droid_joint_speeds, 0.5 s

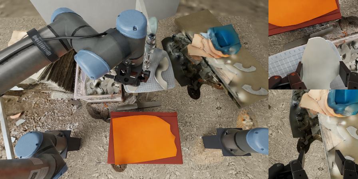R joints -90 -63 -114 -68 96 -11, 402 -654 480, 42 11 -90, 21 -98 -2, 54. L joints -138 -95 -84 -91 90 -215, 259 70 440, 0 1 -100, 24 97 0, 61. Camera -9 68 967, 40 -1 -92, -1 -100 0

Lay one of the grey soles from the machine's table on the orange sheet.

[-0.41, -0.68, 0.14, 0.12, 0.18, -1.09, 0.45, -0.31, 0.15, -0.15, 0.00, 0.00, -0.82, 0.76]
